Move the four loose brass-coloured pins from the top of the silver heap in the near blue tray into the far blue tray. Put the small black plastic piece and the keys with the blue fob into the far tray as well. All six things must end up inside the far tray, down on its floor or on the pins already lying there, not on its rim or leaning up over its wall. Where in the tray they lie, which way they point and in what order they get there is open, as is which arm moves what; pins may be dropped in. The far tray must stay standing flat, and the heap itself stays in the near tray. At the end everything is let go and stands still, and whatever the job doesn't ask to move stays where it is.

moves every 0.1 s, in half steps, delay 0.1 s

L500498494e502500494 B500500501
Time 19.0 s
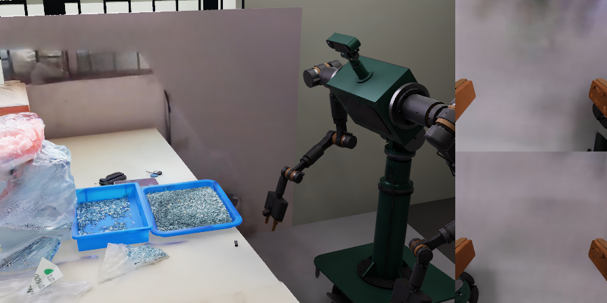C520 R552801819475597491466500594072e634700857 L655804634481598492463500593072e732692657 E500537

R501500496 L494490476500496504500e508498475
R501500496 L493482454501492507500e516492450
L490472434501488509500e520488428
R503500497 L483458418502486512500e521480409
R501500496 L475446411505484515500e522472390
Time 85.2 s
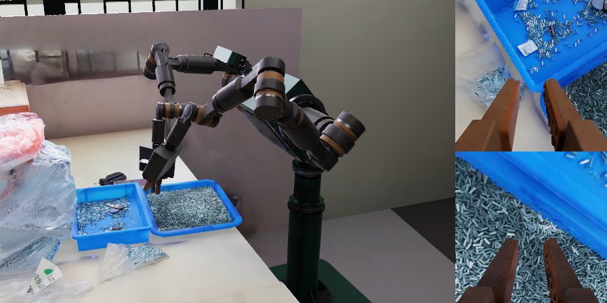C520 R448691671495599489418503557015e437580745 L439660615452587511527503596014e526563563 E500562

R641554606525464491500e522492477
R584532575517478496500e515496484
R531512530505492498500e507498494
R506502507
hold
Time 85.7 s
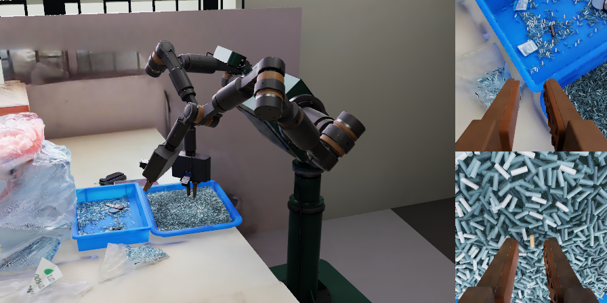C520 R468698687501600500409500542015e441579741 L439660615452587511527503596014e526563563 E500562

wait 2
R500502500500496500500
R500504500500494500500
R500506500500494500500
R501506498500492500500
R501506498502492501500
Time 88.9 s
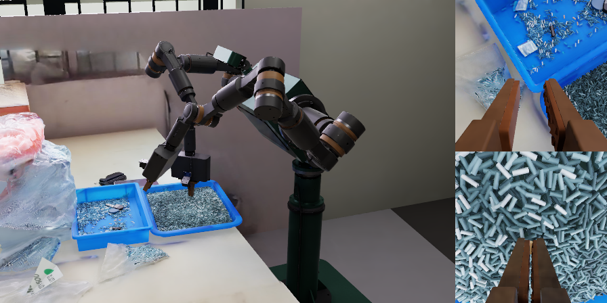C520 R467695686500600501407500536001e442576743 L439660615451587511527503596014e526563563 E500562

R444426467473500519500
R439426469471500523500
R440434472471500525500
R465462486483500515500
R491492501
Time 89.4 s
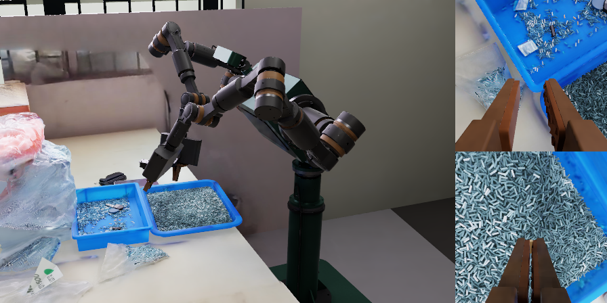C520 R453678678482596478407491537001e445563751 L439660615452587511527503596014e526563563 E500562

hold
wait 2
R492502488498502499500e492510499
R467504452490502498500e473534498
R435508414481504499500e453562494
R401518396477510499500e438592493
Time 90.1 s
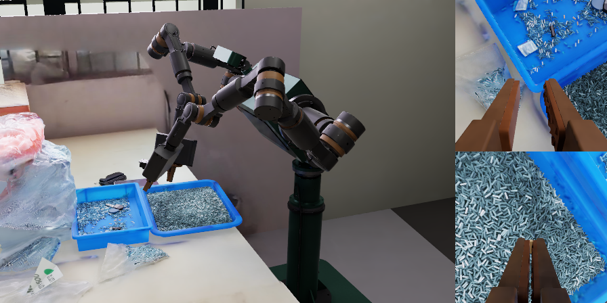C520 R445679669482594471408494539001e441570751 L439660615451587511527503596014e526563563 E500562

R375534398476516501500e434614493
R355552421480522503500e439626495
R348568450486524503500e448626501
R359578480490524503500e462616504
R390574501495520502500e474594507
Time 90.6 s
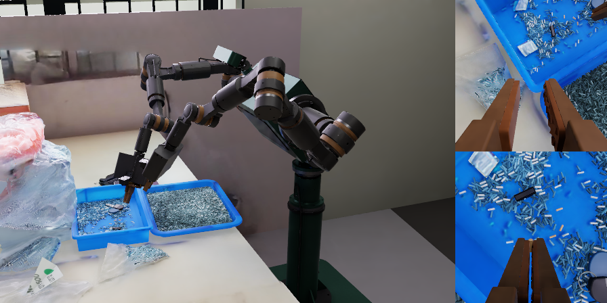C520 R408692650472587460417499555001e428595750 L439660615451587511527503596014e526563563 E500562

R434550508499512502500e487558506
R476522506e495522502
R497506503
hold
hold
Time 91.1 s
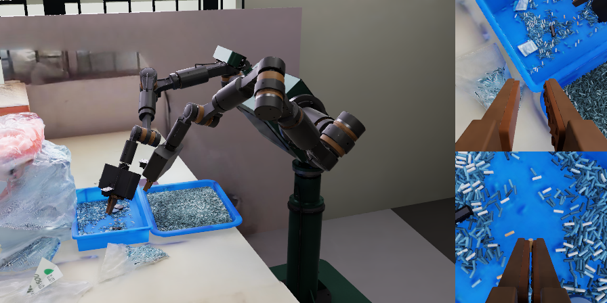C520 R400698651470587460420499560001e425606751 L439660615451587511527503596014e526563563 E500562

hold
hold
R500498500500500500515
R500498500500500500515
R500476504500500500508
R501452507e509442504
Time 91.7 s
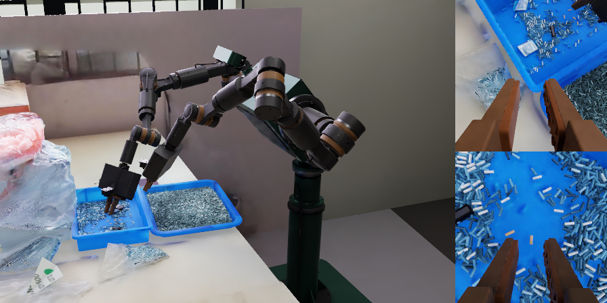C520 R400697651470587461420499560015e425602753 L439660615451587511527503596014e526563563 E500562

R505432536e506416528
R506422565
R507430580
R511436586
R510440588
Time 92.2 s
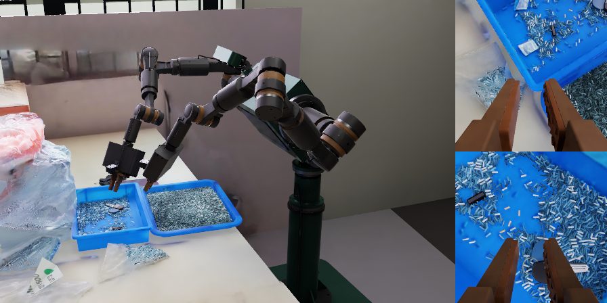C520 R403679667470587460419499559015e425585766 L439660615451587510526503596014e527563562 E500562

R510442588e511432584
R511440591e517434587
R511438591
R509442584
R509448575
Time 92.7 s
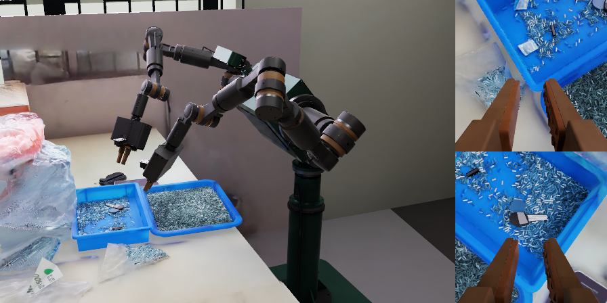C520 R406664691470587461419499559015e428570787 L439660615452587511527503596014e527563563 E500562

R504470543
R501492509
hold
hold
hold
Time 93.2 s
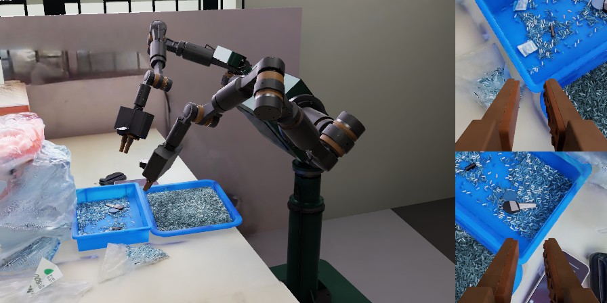C520 R406660697469587461420499560015e430567796 L439660615452587511527503596014e526563563 E500562

hold
hold
hold
hold
hold
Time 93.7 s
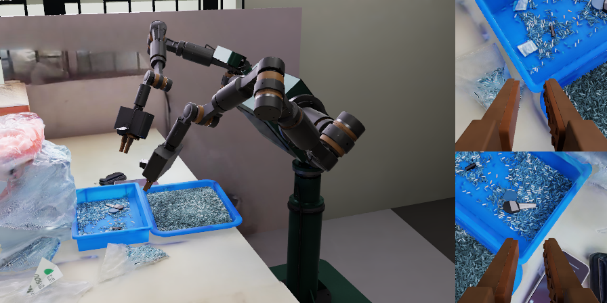C520 R406660697469587461420499560015e430567796 L439660615452587511527503596014e526563563 E500562

hold
hold
hold
hold
hold
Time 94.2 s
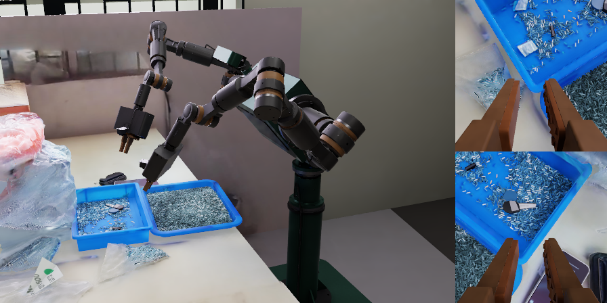C520 R406660697469587461420499560015e430567796 L439660615452587511527503596014e526563563 E500562

done
